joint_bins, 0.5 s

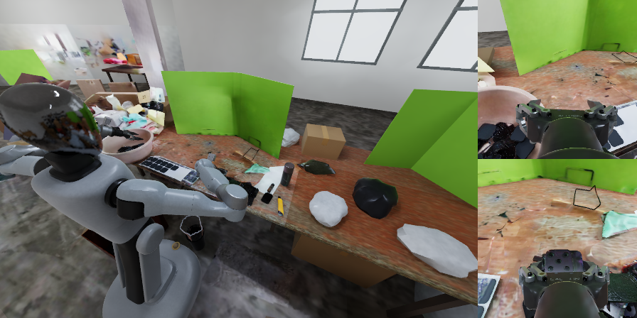R joints 3 30 -52 111 107 -19 53, 566 -229 79, 67 0 -74, 0 -100 1, 86. L joints 102 -9 -75 -100 -72 34 24, 534 430 247, 74 -35 -57, -41 -91 3, 101. Camera -187 -651 904, 72 27 -63, 36 -93 1

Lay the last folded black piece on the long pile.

110 123 128 126 112 137 117 251 128 128 128 128 128 128 128 255
